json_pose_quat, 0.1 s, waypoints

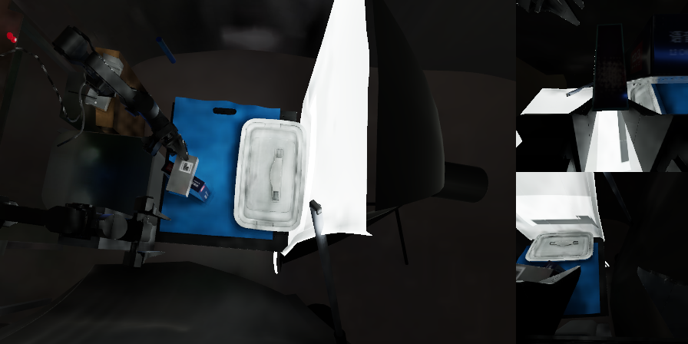R 346 -259 278, 77 -3 -64, -3 -100 0, 86. L 362 -23 201, 69 -72 2, 0 -2 -100, 28. Camera 609 -286 1408, -2 20 -98, 99 11 0
{"right": {"position": [0.346, -0.259, 0.278], "rotation": [0.009, 0.906, -0.014, 0.423], "gripper": 0.086}, "left": {"position": [0.362, -0.023, 0.201], "rotation": [0.263, -0.266, 0.649, -0.663], "gripper": 0.028}}

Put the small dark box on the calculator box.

{"right": {"position": [0.346, -0.260, 0.278], "rotation": [0.010, 0.905, -0.014, 0.424]}, "left": {"position": [0.362, -0.023, 0.198], "rotation": [0.264, -0.262, 0.648, -0.664], "gripper": 0.021}}
